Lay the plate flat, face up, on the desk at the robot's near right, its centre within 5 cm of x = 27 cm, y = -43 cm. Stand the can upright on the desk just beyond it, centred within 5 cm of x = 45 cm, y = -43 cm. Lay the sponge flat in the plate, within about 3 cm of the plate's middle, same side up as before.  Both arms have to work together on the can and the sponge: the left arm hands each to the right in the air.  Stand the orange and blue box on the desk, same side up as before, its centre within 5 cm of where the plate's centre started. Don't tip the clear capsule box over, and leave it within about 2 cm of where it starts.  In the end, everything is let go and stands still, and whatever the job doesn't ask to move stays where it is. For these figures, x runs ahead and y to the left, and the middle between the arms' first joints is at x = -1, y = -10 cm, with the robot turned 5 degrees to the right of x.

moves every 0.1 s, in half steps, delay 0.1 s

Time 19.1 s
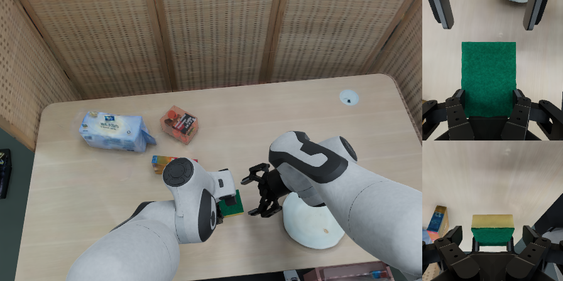C563 R518734319434574487518500402084e566603244 L499740315525597505519500402057e453603232

R461524492
R456522494
R462518496
R470514497
R484508498500500500460
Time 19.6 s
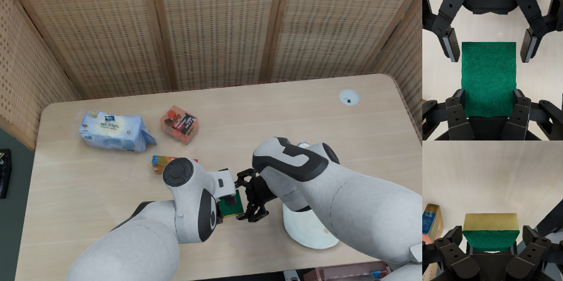C563 R508740317435575487519499402084e564604249 L498740316525597505519500402057e453603232

R492504499500500500460
R496500502500500500460
R498500502500500500460
R496500500500500500460
R498502498500500500460
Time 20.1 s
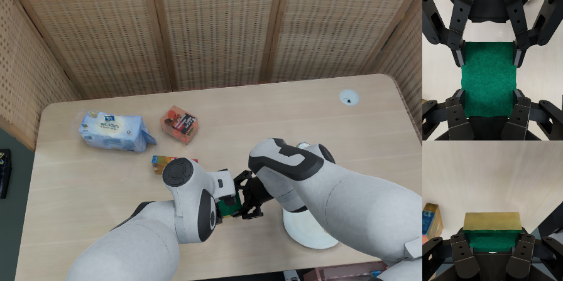C563 R507740317435575487519500402057e563604250 L498741315525597505519500402057e453603232

R498502498500500500460 L502498500500500498528
R498502498500500500460 L502498500500500498528
R516502500 L494482499500500498528
R540500502 L482468496500500500521
R580500504 L451452505498502504512
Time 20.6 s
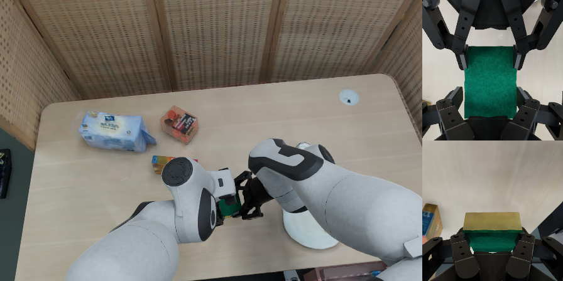C563 R510741317435575487519500402057e564604250 L498737316526596506519501402081e452603231

R602500504 L430448515497506506500
R614506501 L425474549497510512500
R613510499 L433504574497516514500
R609514496 L439528589496518516477
R609516496 L437526590496516516477
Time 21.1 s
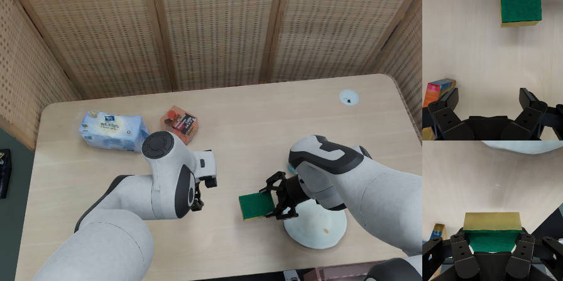C563 R535743317435575488518500402057e569604250 L483731327519598503510501400083e449603230

R611518497 L436514584498516516480
R611516499 L438514582498516516490
R609516496 L438532578496516516500
R609518496 L439544574496516516500
R605526496 L455548550497514512500
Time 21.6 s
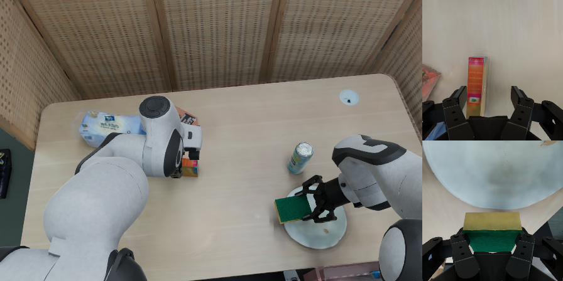C563 R565749316435575488518500402057e577606259 L466737352504600500493501400062e450608252

R603536498 L471542531499510510500
R564544498 L487524507500504504500
R530546499 L492510501
R502524502 L494502495
R502506504 L494504495
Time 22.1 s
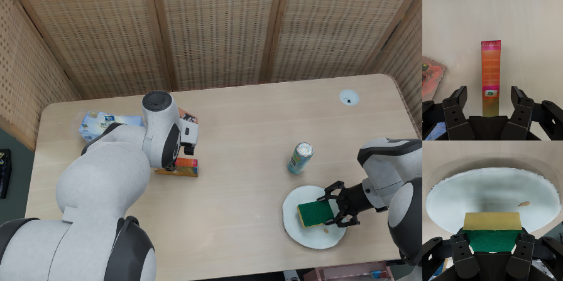C563 R579758315434574487519499402057e584610269 L463742356500600501489501401062e450612260

R504492504 L497504494
R504494500 L497504494
R504498498 L496504498
R502498500
R500498500
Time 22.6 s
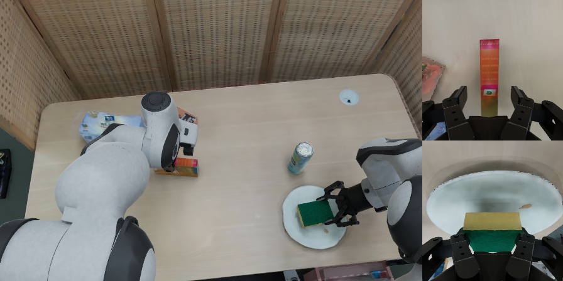C563 R579758315435575487519500402057e584611270 L463742355500600500489500401062e450612261

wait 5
R502508500 L500516500
R502518500 L500532500
R502528500 L500548500
R502530504 L502550500
R499522506 L500538500500498502460
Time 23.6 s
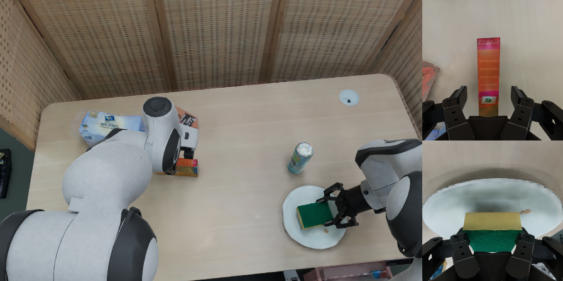C563 R580762315435575487519499402057e585612272 L463750355501600500489500401062e450614264

R500516504 L500528500500498502460
R500508502500500502528 L500512502500500502460
R500504502500500500528 L500502502502500500460
R500502504500500500528 L498498502500500500460
R500502502502500500520 L498498500500500500469
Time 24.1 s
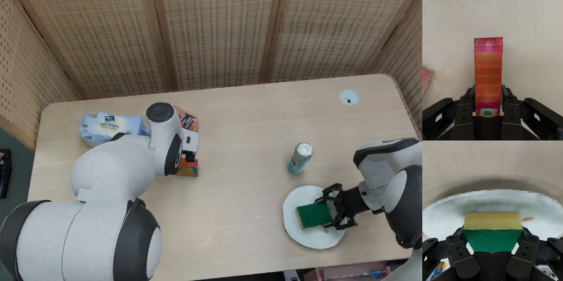C563 R579764315435574487519499402070e585614274 L463755355500600500490500401028e451616268

R504478502500500500510 L498486498500500500475
R508454503 L498472498500500500476
R518418504 L498464498500500500476
R526404502 L498466498500500500476
R526424500 L500484498
